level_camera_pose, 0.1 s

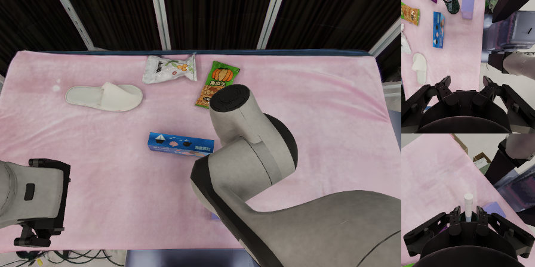R 132 698 141, 27 94 -22, -61 0 -79, 42. L -276 526 55, 2 100 3, 3 3 -100, 85. Camera 849, -1 93 35, 100 1 0
R533675285527594478439500421042 L431632264502600503503503400085

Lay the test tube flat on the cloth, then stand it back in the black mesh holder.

R533676285527594479439500421042
